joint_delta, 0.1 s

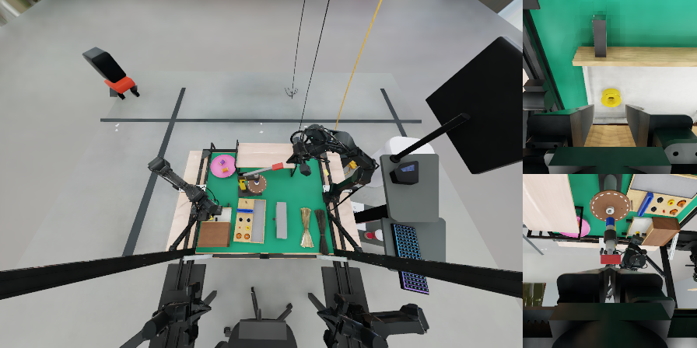R joints -20 87 114 -73 -19 -17, 65 -111 397, -7 74 -67, -100 -10 0, 0. L joints -36 58 22 -40 19 51, -145 358 39, -40 0 -91, 0 -100 0, 37. Camera -281 18 1024, 41 0 -91, 1 -100 0

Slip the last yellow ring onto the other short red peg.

L501500500500500502501
